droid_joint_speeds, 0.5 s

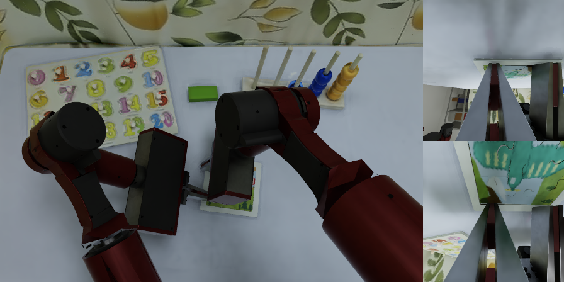R joints 8 133 66 37 -126 -54 -68, 512 88 19, 5 34 -94, -99 15 0, 0. L joints -129 -137 61 -96 9 126 -80, 455 98 21, -9 -71 -70, 99 -13 1, 0. Camera 327 106 655, 35 -4 -94, -4 -100 3

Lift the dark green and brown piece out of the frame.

[0.02, 0.00, 0.01, 0.03, 0.01, 0.00, -0.02, 1.00, 0.00, 0.00, 0.00, 0.00, 0.00, 0.00, 0.00, 1.00]
